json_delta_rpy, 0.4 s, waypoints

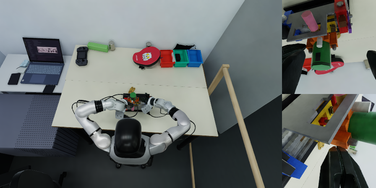R 334 -46 143, 40 73 -55, 26 48 83, 0. L 269 50 207, 48 -11 -87, 24 97 0, 80. Camera -155 -40 1126, 48 0 -88, 3 -100 2

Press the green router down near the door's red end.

{"right": {"position": {"x": 0.8, "y": 9.7, "z": -0.2}, "rotation": {"roll": -0.3, "pitch": 0.1, "yaw": 0.0}}, "left": {"position": {"x": 0.0, "y": 0.2, "z": -0.5}, "rotation": {"roll": -0.1, "pitch": -0.1, "yaw": -0.1}, "grip": 1.00}}
